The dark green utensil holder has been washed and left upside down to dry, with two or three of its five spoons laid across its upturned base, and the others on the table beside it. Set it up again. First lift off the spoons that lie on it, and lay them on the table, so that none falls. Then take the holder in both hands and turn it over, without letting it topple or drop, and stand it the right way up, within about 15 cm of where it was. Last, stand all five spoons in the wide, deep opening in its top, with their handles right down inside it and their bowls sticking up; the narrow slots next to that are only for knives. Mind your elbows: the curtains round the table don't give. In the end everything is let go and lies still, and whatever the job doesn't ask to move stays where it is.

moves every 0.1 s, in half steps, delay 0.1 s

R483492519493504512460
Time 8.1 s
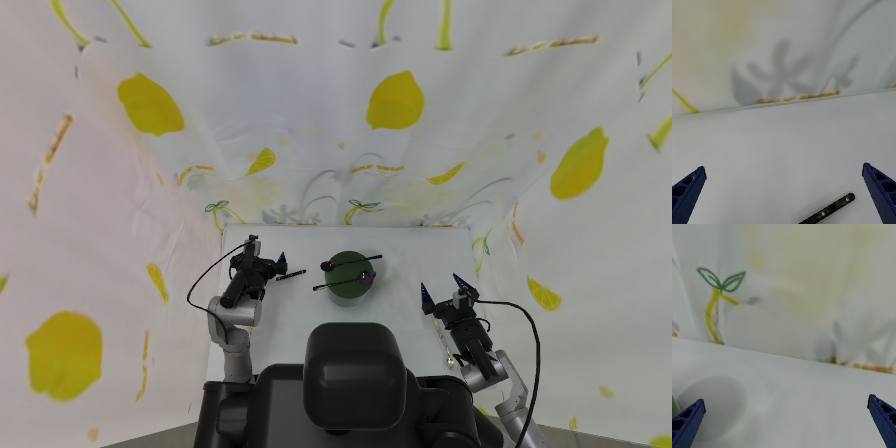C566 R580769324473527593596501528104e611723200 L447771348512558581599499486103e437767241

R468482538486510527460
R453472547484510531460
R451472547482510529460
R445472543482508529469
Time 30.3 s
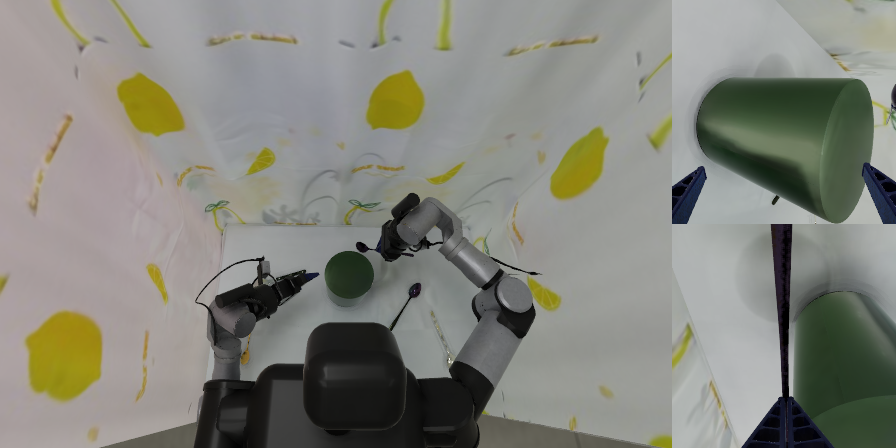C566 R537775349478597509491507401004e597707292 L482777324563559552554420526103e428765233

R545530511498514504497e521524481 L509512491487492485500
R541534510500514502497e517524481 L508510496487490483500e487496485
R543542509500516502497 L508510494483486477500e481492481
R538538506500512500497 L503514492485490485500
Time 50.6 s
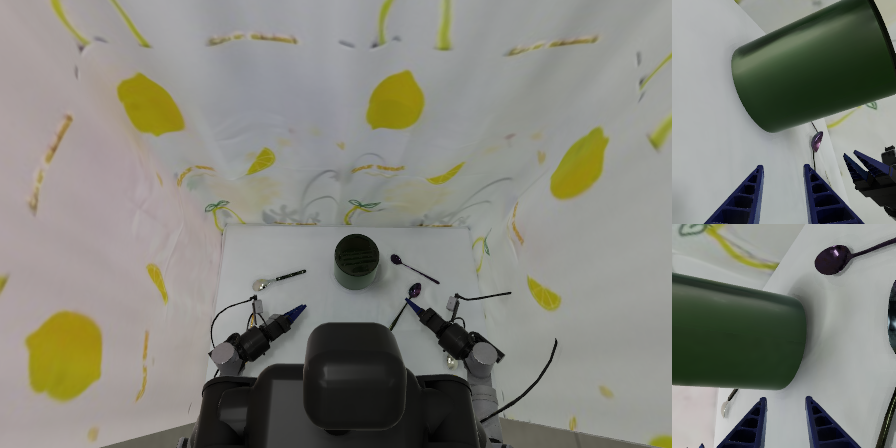C566 R564805315445535576551586497027e591750206 L474804309569522569546413481028e420755205

R526506464497502480500 L468504464499488516500
R524504466497500480500 L468504468495490516500
R535506456494498470500 L455510461492486527500
R541508449492496466500 L451512451486486531500
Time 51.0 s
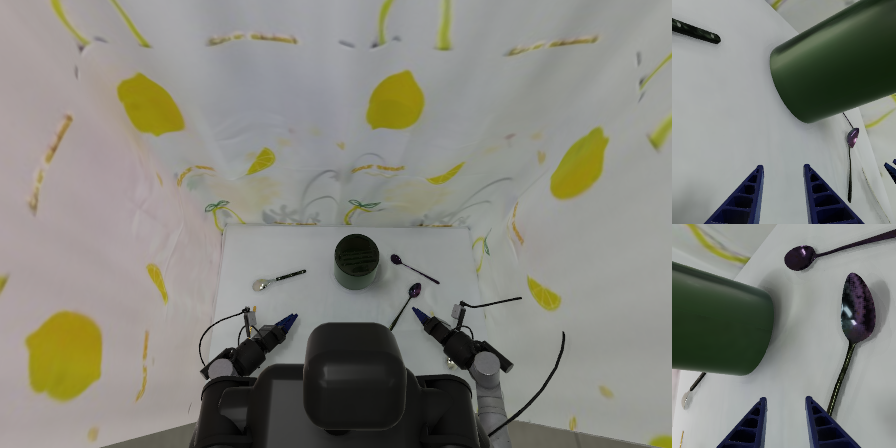C566 R571807306453548574567574494027e594743199 L465806301557535574562422489028e420747194

R537506452492494466500 L455512455484488529500
R537506456490490469500 L457510461484492529500
R535506456488488471500 L460510462482494527500
R534506460490488469500e519460487 L458508469480498527500
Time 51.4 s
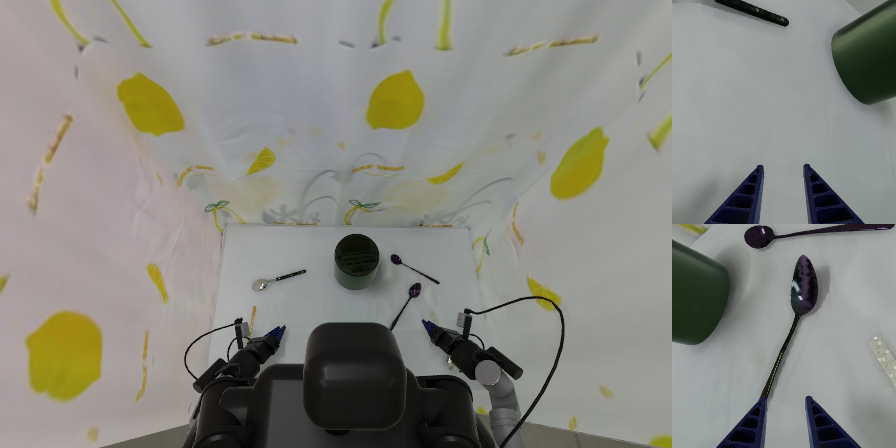C566 R579809297461563567582556494027e599733193 L455810292542557571578438503028e416738187

R532506460490486471500e515464487 L454508473478498527500
R530504462488484473500 L450506477480500527500
R530506462486484473500 L452508477480502527500
R526506466488482473500 L455508479482506527500
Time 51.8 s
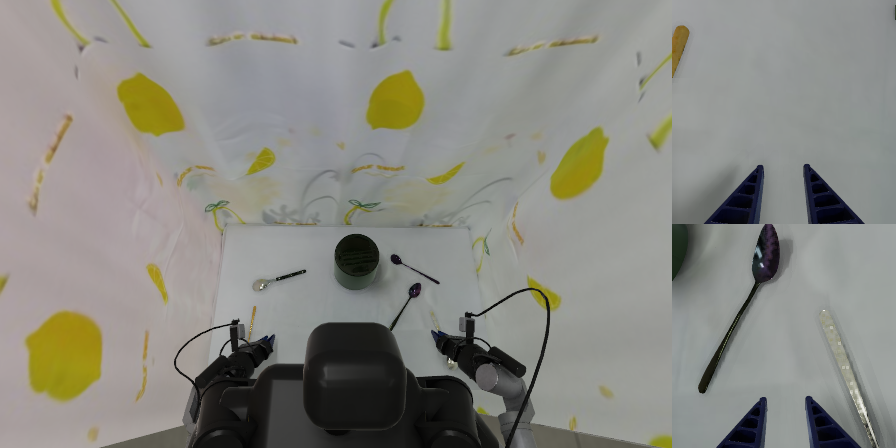C566 R586811289470576557593537500027e603725192 L445813286529575559589457512028e420738184

R526506466488480473500 L457504483484510527500
R524504468488480475500 L455504483484514529500
R522504471491482477500 L457504485486514527500
R513502481495488486500 L475500491493510514500
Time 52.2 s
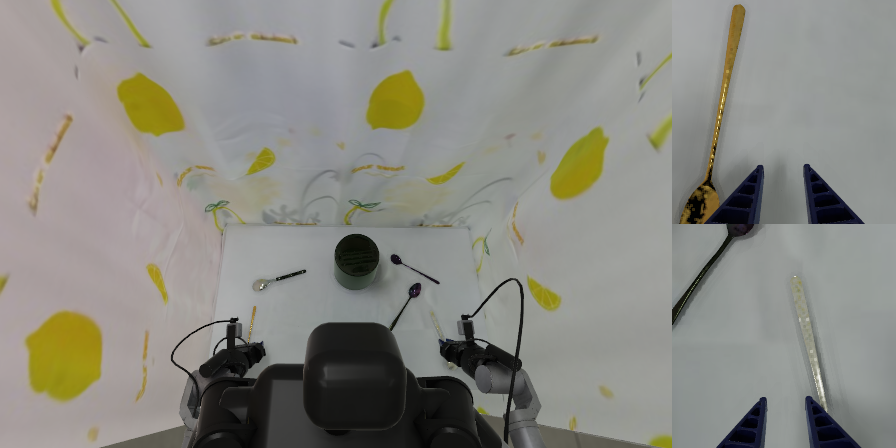C566 R592812283478585547598519511027e606721193 L435815281517587547597477507028e418739186

R509502483495488486500 L480500493495510512500
R513502481495488484500 L477502489493512516500
R509500483495488486500 L478502493495512516500
R507502486495492490500 L488500495497508510500
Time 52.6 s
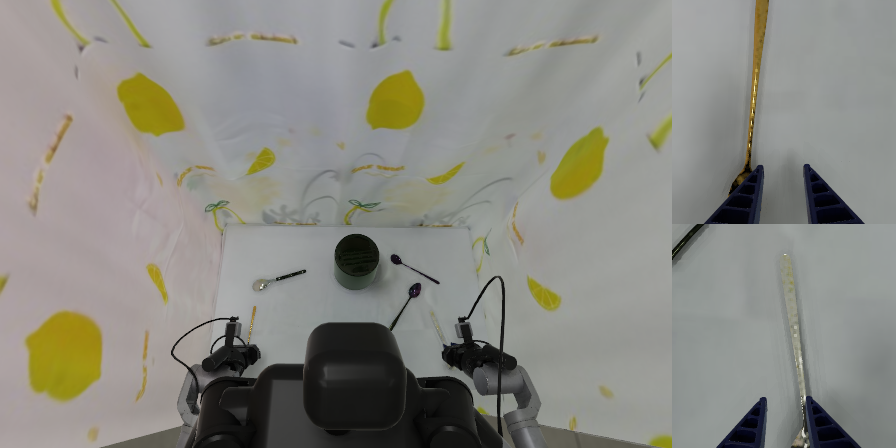C566 R595813279483589543598510518027e608719193 L431816279511590542599488500028e415739188

R505500490496492492500 L490500495498508508500
R505502488496492492500 L492500497498508508500
R505500490498492492500 L492500495499506510500
R505502490498494492500 L492500497498508508500
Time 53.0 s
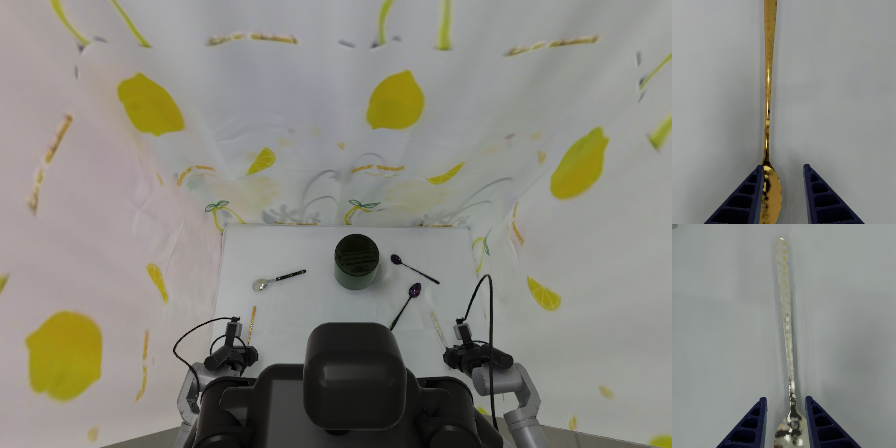C566 R596813278486591540597505523027e608718194 L428816278506591540600495496028e414739189

R505502490498494492500 L494500494498508508500
R503502488498492492500 L490502495498508508500
R501500490498494496500 L498500496498504504500
R498500494
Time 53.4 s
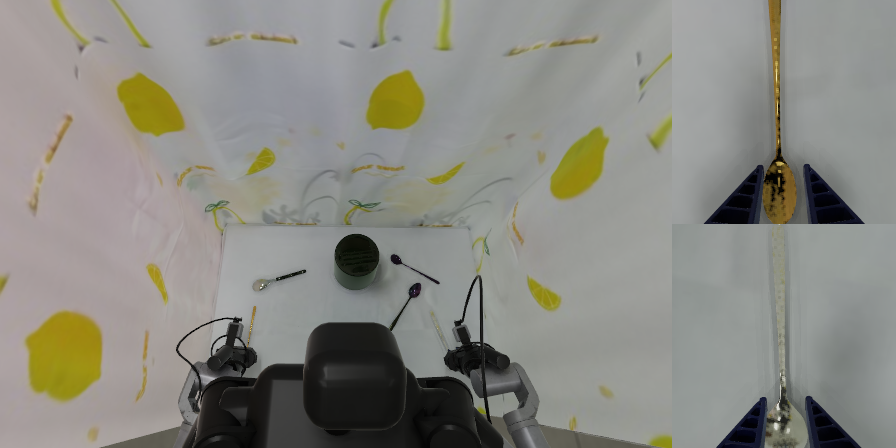C566 R598813276489592538596500527027e608717194 L426816277504592539600500491028e413738189

hold
hold
hold
R498518502
R496532504
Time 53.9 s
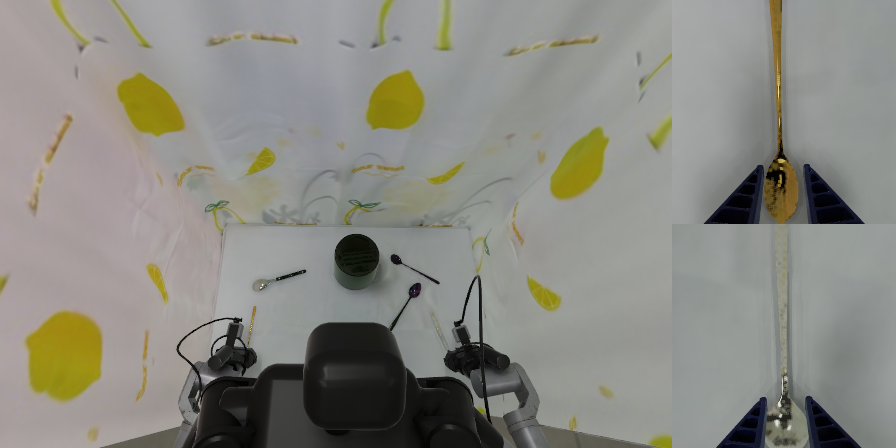C566 R598814276489592538596500528027e608718194 L426816277504592539600500491028e413738190

R496534506
R496528506
R496524506
R496518504
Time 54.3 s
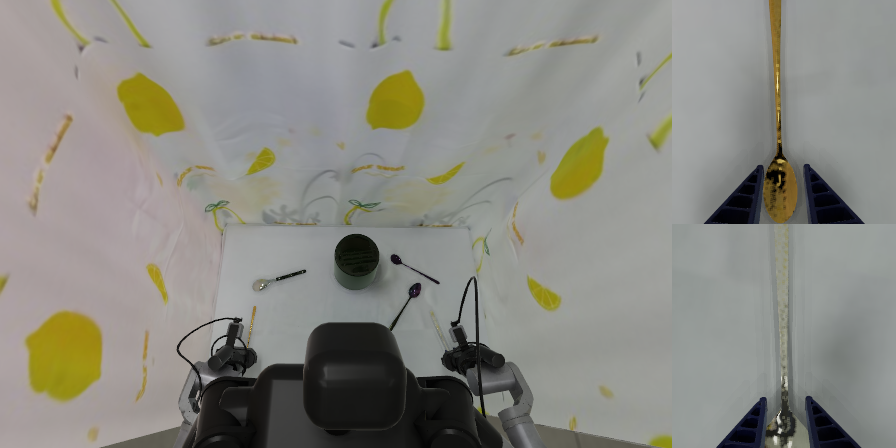C566 R597820277489592538596500528027e608722195 L427816277504592539600500491028e413738190

R498512502
R498510504
R498512504
R498510504
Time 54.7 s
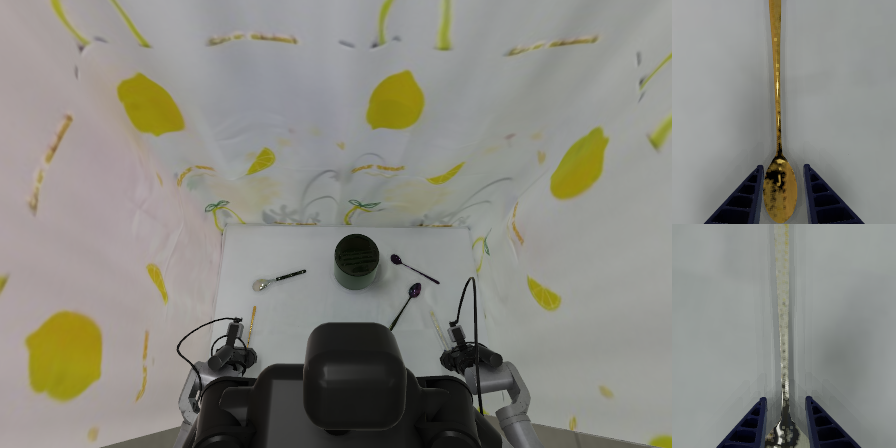C566 R597822277489592538596500528027e607724196 L427816277504592539600500491028e413738190

R498510504
R498512504
R498508502
R498502502
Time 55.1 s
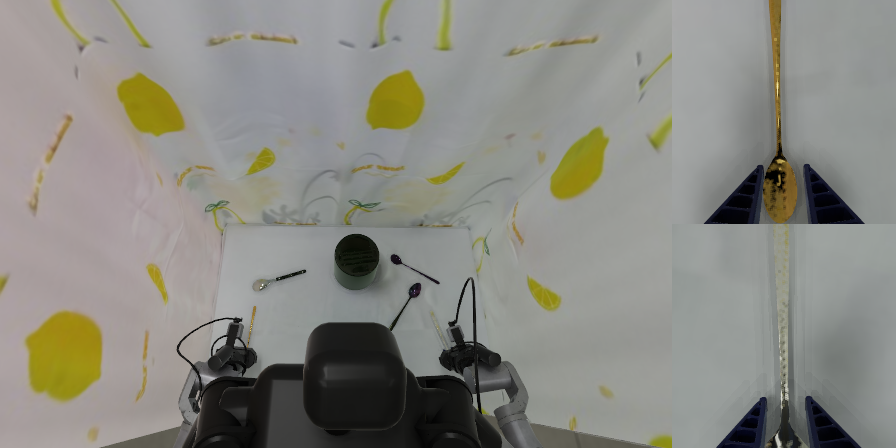C566 R597824277489592537596500528027e607725197 L427816277504592539600500491028e413738190

hold
hold
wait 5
R498502500500500500474
R500502500500500500474
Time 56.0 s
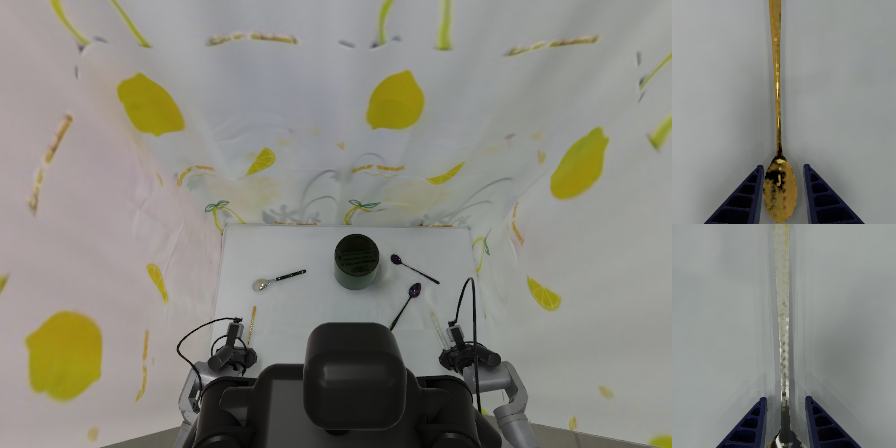C566 R597824278489592538596500528014e607725197 L427816277504592539600500491028e413738190

R500500500500500500487
R500500500500500500492
R500500500500500500492
R500498500500500500492
R496466506500504500492
R493434514498506502492
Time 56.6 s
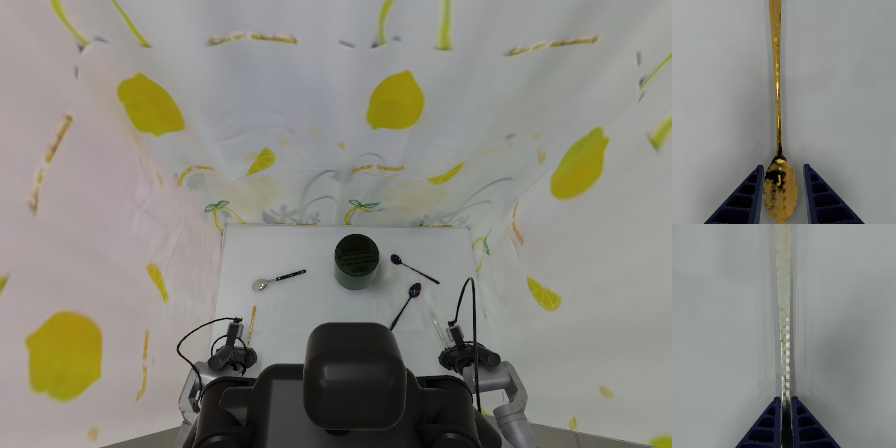C566 R597822278489592538597501526009e608725197 L427816277504592539600500491028e413738190

R482434535498512508492
R475448552499520512492
R468462564501522514492
R466470566501522516492
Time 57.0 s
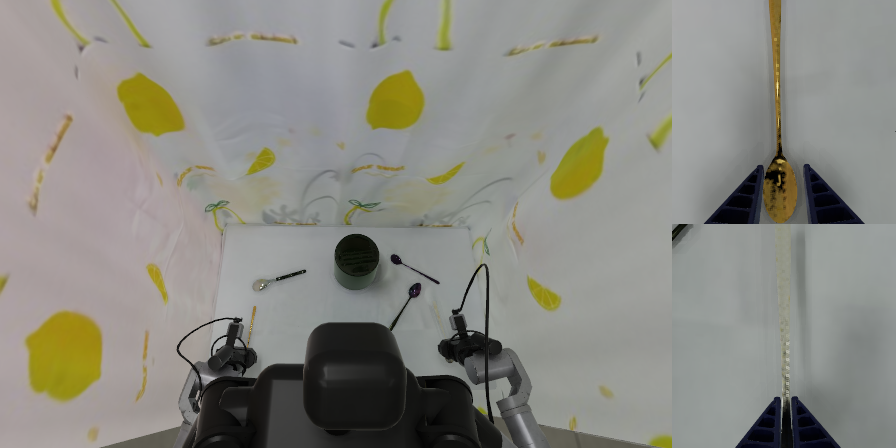C566 R592811287487592538599509512009e610726201 L427816277504592539600500491028e413738190

R471480552501518514492
R471480550499520512492
R465476552497524516492
R467476550499518514492e509520548
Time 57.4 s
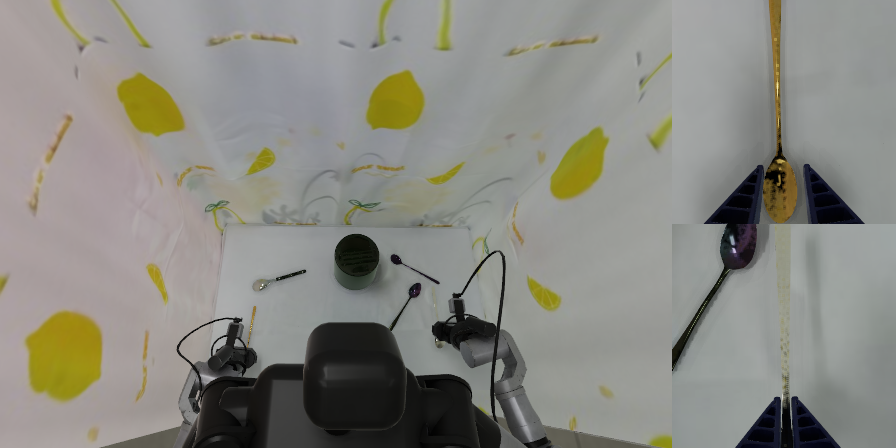C566 R585806298483590540598520496009e611732210 L427816277504592539600500491028e413738190

R469476546497518514492e509518550
R467472548495522514492
R471474546497518512492
R461468550497520516492
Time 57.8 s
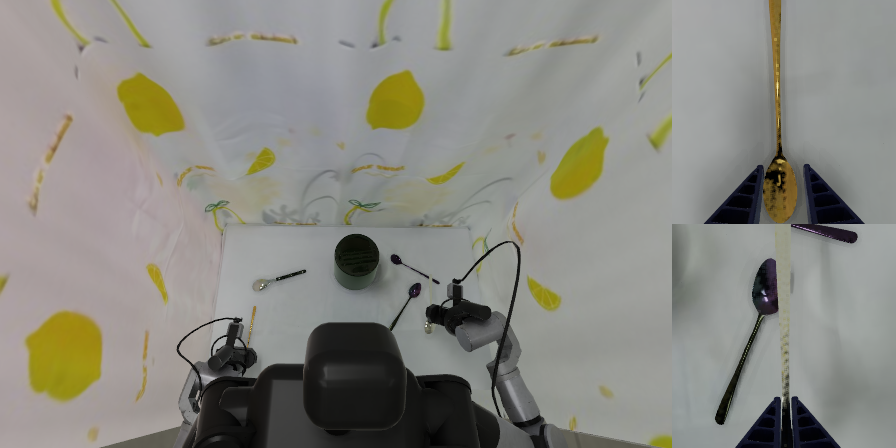C566 R579801307480590540594529481009e612737221 L427816277504592539600500491028e413738190

R454458559495528520492
R446448565495528522492
R446446563495528524492
R448444561493528524492
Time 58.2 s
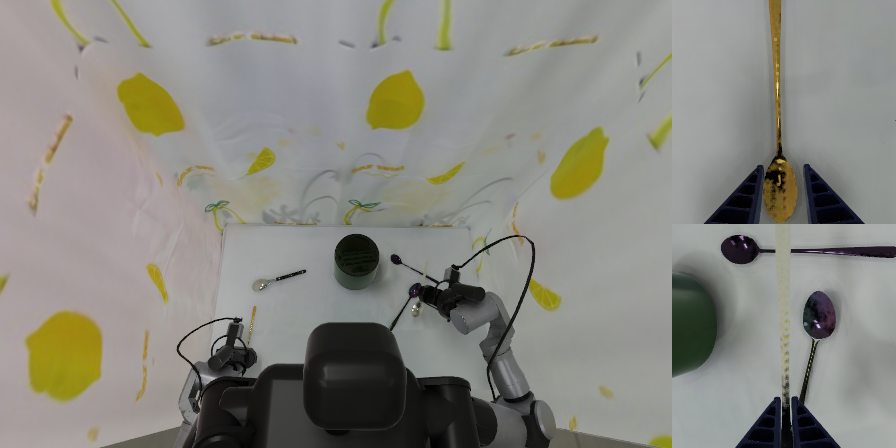C566 R569791319474587541581543460009e610742235 L427816277504592539600500491028e413738190

R448444559493528524492
R447440557493526524492
R447440553491526525492
R449438551491526525492
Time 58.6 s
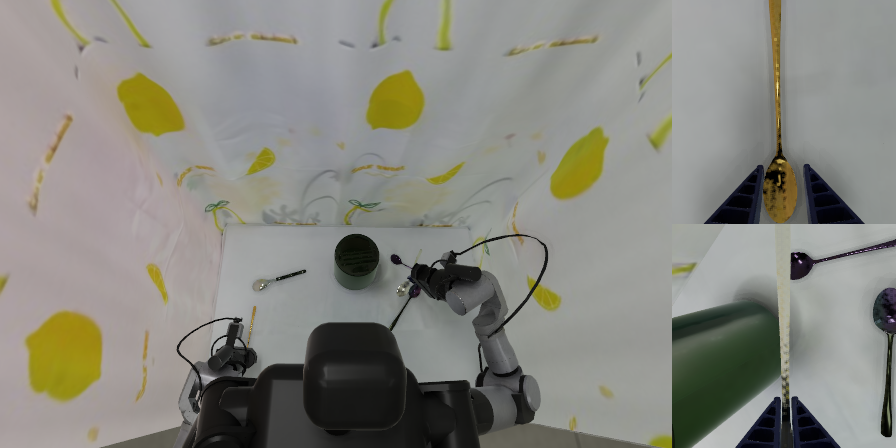C566 R558780331467585542562553442009e607744249 L427816277504592539600500491028e413738190

R449438547492524527492e492486563
R451440545492526527492e493480557
R455440545491526525492
R452442539490524525492
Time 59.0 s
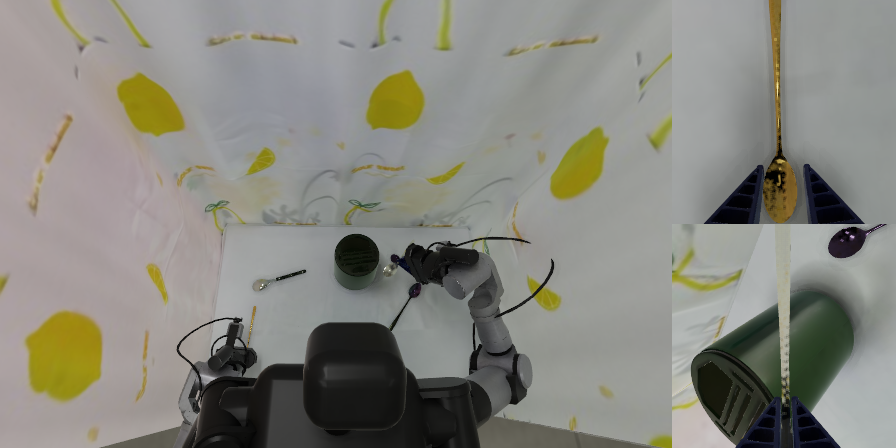C566 R548767340460580544538558428009e604742261 L427816277504592539600500491028e413738190

R454444535488524525492
R458446531490524527492e490484539
R458448529490524527492e494482530
R464454526488524525492
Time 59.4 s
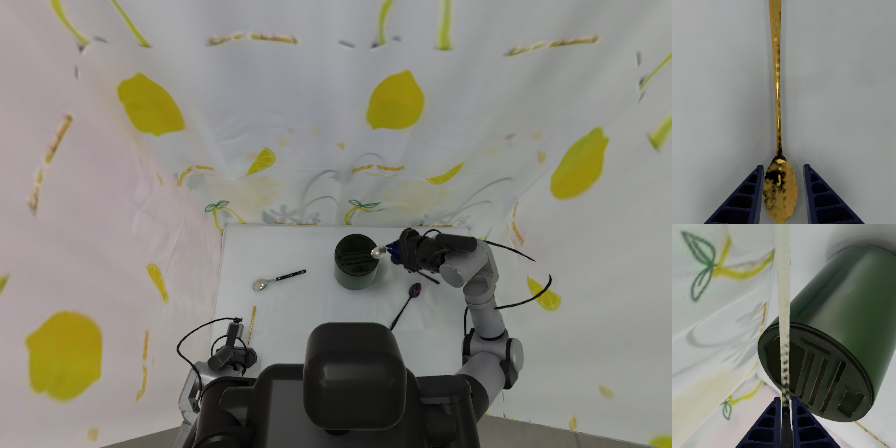C566 R539756347453576545513556418009e600740269 L427816277504592539600500491028e413738190

R463454524490524525492
R465458520490526525492
R469460520490526525492
R469464516490524527492
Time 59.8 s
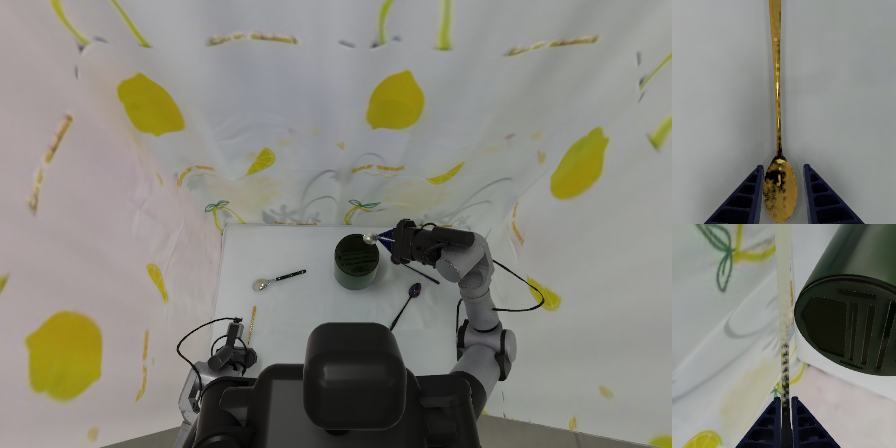C566 R532748351448571548487548413009e597740274 L427816277504592539600500491028e413738190

R473466514490524527492e490502507
R475470512490524525492e492504502
R479474509490524525492
R478476507490526527492
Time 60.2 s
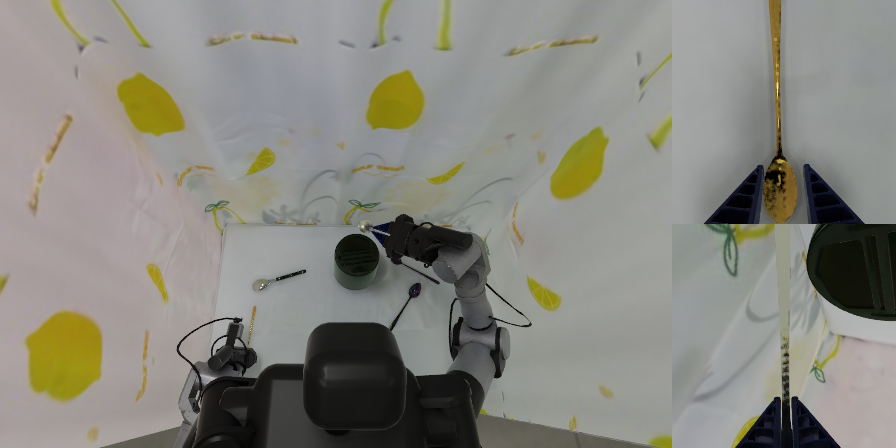C566 R527742354444565552462535415009e593742275 L427816277504592539600500491028e413738190

R484480505490526525492
R486486503490524525492
R488488505490524527492
R492492502490526527492
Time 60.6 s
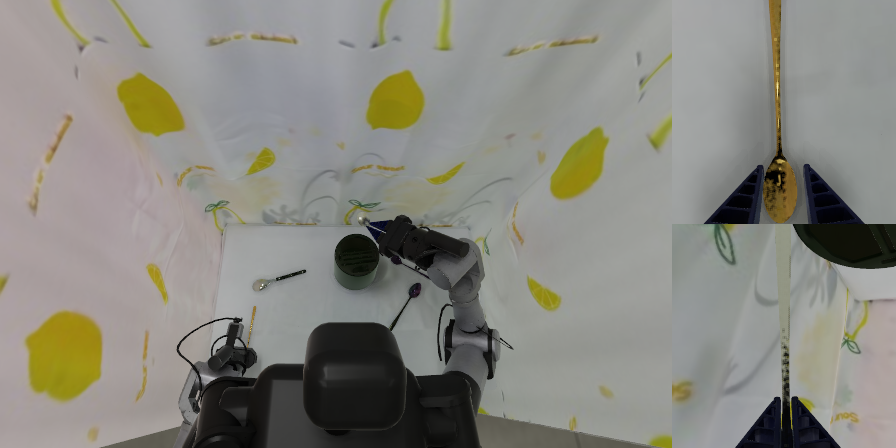C566 R524738355443559557441519422009e589746273 L427816277504592539600500491028e413738190

R494494500490526527492
R496496500490524527492
R498498500490524527492
R500500500495514516492
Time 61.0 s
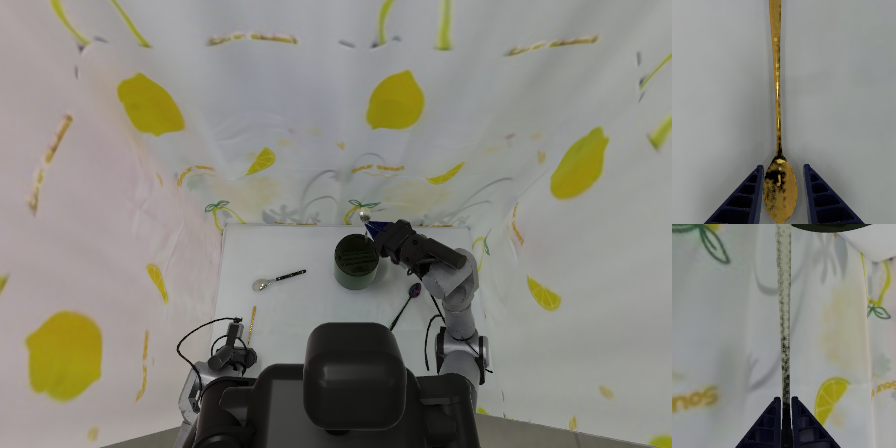C566 R524738356444553564425500434009e585751270 L427816277504592539600500491028e413738190

hold
hold
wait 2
R500528498 L498514506
R502558496 L497530510
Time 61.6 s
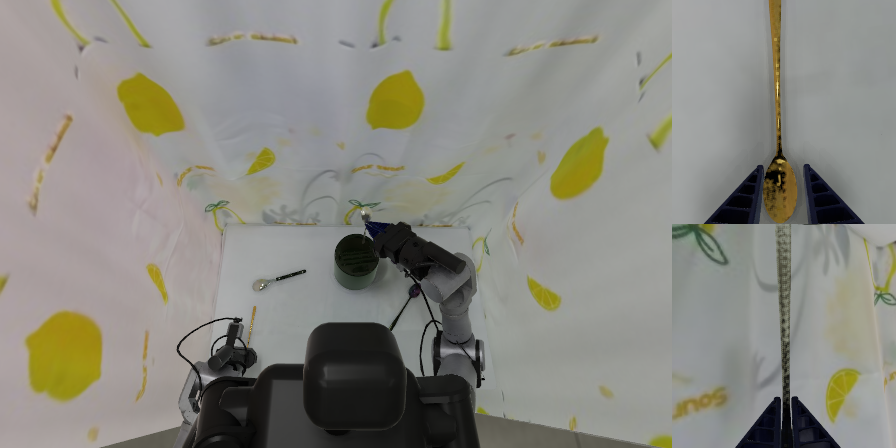C566 R524739356443551565424499435009e583754266 L426817278504592539600500491028e413739190

R502560494 L498528508
R502562494 L498528508
R500570496 L499532512
R502562494 L497528508500498500500
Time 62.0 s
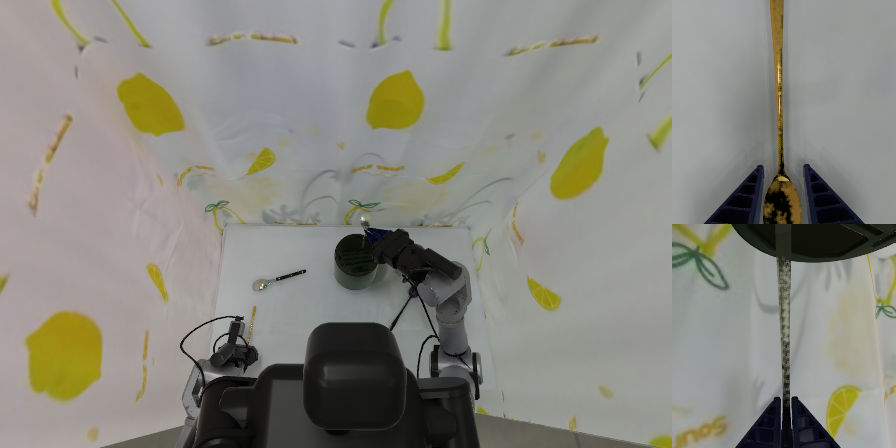C566 R524752355443551565424499435009e582759258 L426823280504592539600500491028e414742192

R502560494 L498520504
R502564496 L500514502
R502562494 L500510502
R502550504492500502492 L500508500
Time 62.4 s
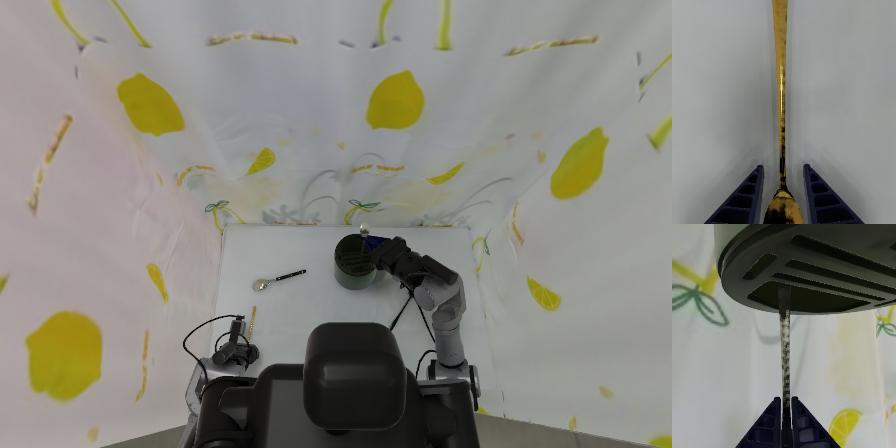C566 R524763354443551565424499435009e581761252 L426826281503592539600500492028e415744193

R503540510486500503492e515492511 L500506500
R505532512488500503492e517490517 L500506500
R505524512492500500492 L500504500
R502522508492500500492 L500506498
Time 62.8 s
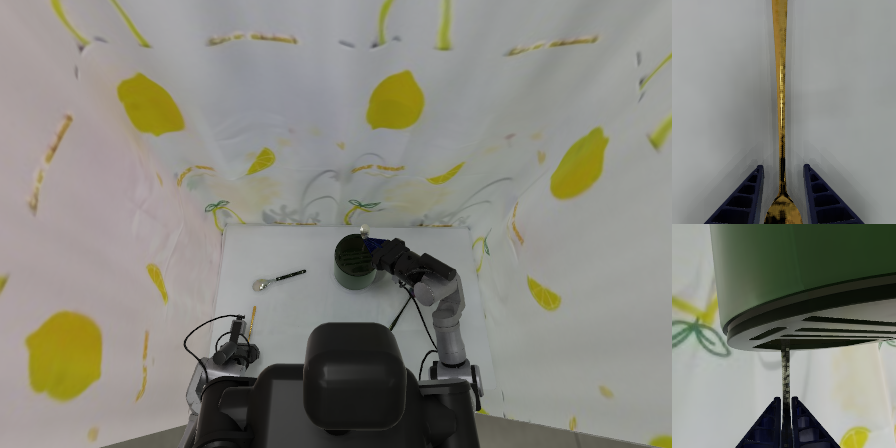C566 R525770356442555561424492435009e582760252 L426826281503592539600500492028e415744194

R502516506492500500492 L500506498
R502516504494500500492 L500506496
R502514504496500500492 L500506494
R502512504496498500492 L500508494
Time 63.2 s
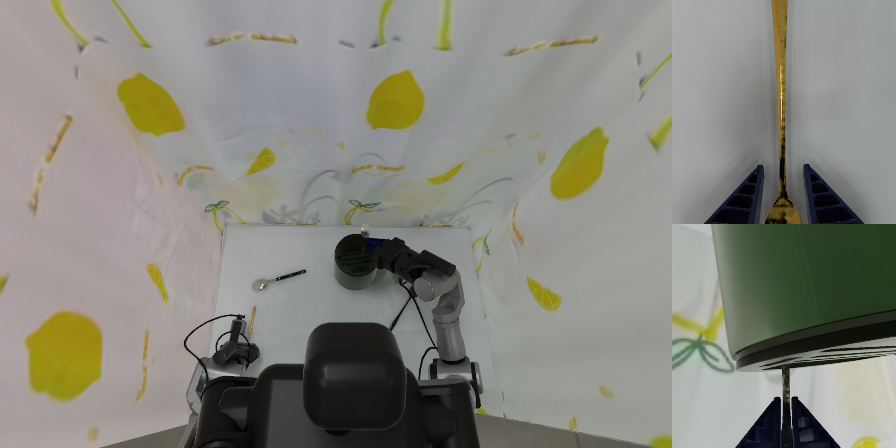C566 R526773357442557559424489436009e582760254 L426826282503592540600500492028e415744194

R500510506496498502492 L500508494
R502510506496500500492 L500508494
R502506504 L500508494
L500508494
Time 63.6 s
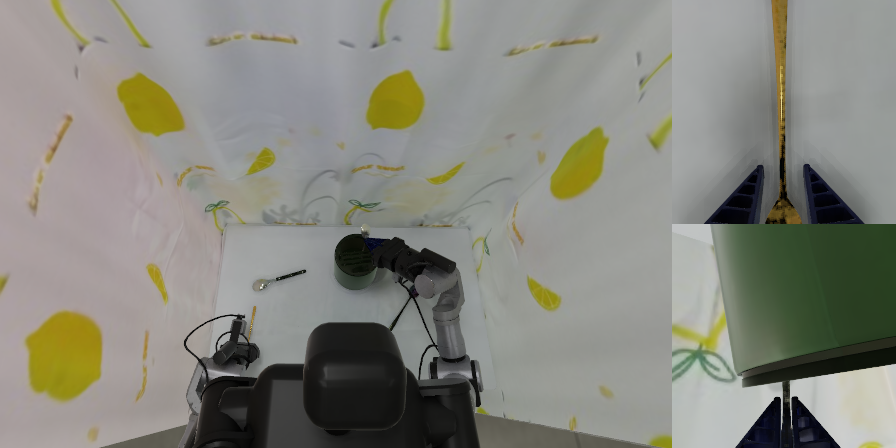C566 R526774358441557557424487436009e582760254 L426826282503592540600500492028e415744194

L500508492
L500508492
L500508492
L500508492
L500508492
L500508492
L500508492
L500508492
L500508492
L500508492
L500508492
R500500500500500500519 L500506492498500500473
R500500500500500500519 L500504492498500500473
R500498500500500500515 L502504492498500498486
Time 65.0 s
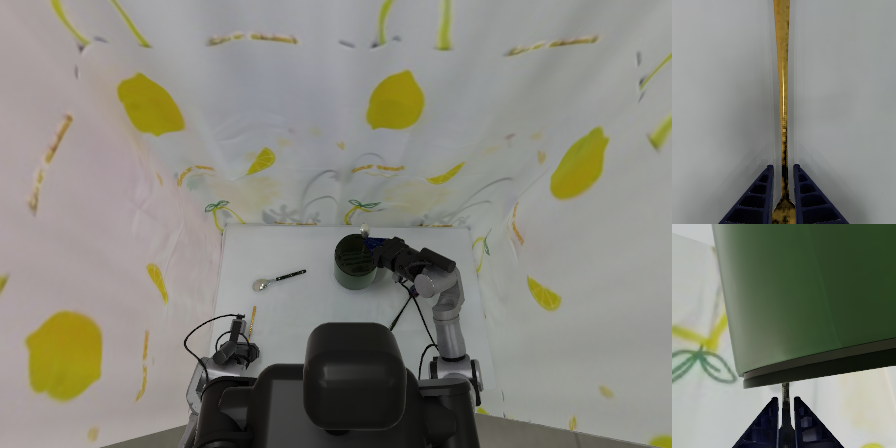C566 R526775358442558557424487436026e582760255 L426826282503592540600500492005e415744194

L502504492
R515486487 L500504494
R532474474 L500502494
R544474473496496498500 L504474498498498498496
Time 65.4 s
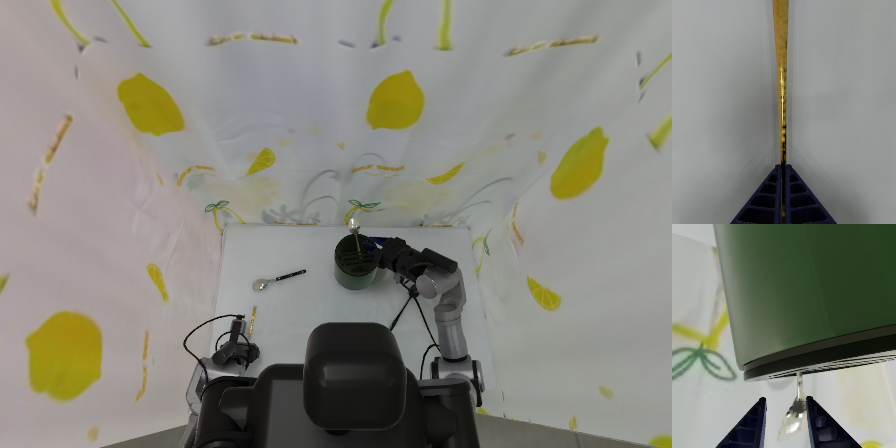C566 R529772355441558557425487436027e584759254 L426826282504592540600500492005e415744194

R545482479494492496500 L508444503498496496496
R532488494498494496500 L505450516
R534496496496494496500 L516458527503492492496
R542500493492490495500 L530454538501484484496
